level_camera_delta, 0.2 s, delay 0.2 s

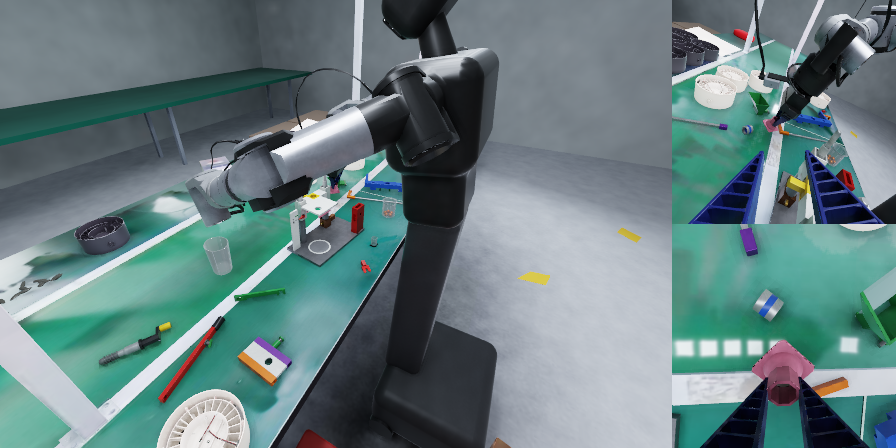R -6 573 1138, -17 96 22, 46 -12 88, 27. L -176 400 876, 47 11 88, 82 -43 -38, 40. Camera 644, 0 56 83, 100 0 0

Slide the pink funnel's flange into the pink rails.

R460480523519493518473 L499463526505493475499
